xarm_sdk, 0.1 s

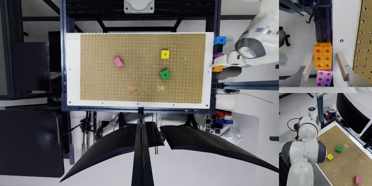R 470 561 20, -1 -1 -100, -6 -100 1, 60. Camera 624 13 694, 6 -1 -100, 0 100 -1
arm.set_servo_cartesian([470.0, 561.3, 20.0, 179.6, 0.5, -3.4])
arm.set_gripper_position(635)

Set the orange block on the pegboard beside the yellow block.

arm.set_servo_cartesian([473.6, 565.6, 17.0, 179.9, 0.2, -3.4])
arm.set_gripper_position(525)
